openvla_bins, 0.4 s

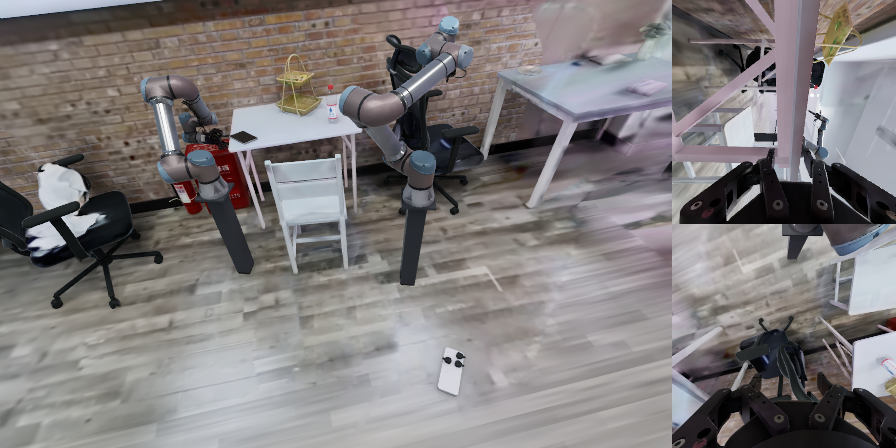R 489 -695 1552, 14 29 95, -99 -4 15, 88. L -673 -529 2008, 96 13 -24, -7 -73 -68, 49. Camera 1671, -7 -73 -68

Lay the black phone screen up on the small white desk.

128 128 128 128 128 128 255 137 129 126 128 128 128 140
